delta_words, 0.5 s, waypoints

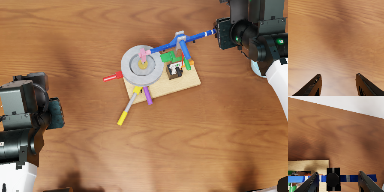R 205 632 418, -19 71 68, 96 -1 28, 40. L -246 697 219, -7 82 57, 99 0 13, 37. Camera 898, 0 94 33, 100 0 0

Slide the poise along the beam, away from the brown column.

R left 5 down 1 near 2 ccw 1 open 1 L right 0 close 1
